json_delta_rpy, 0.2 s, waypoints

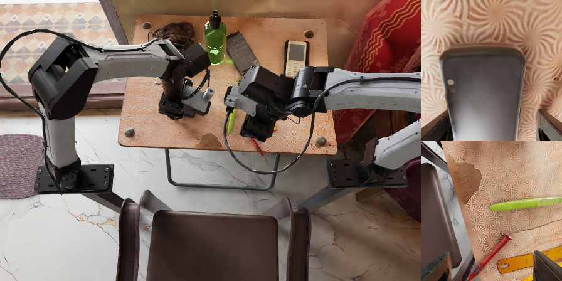R 111 -72 117, 13 39 -91, 95 -33 0, 65. L 207 118 14, -1 2 -100, -96 27 2, 64. Camera -219 15 886, 34 1 -94, -2 -100 -2

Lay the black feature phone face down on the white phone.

{"right": {"position": {"x": -0.2, "y": 0.0, "z": 0.0}, "grip": 0.67}, "left": {"position": {"x": 2.6, "y": -2.8, "z": 35.2}, "rotation": {"roll": -2.1, "pitch": -1.3, "yaw": 0.1}}}
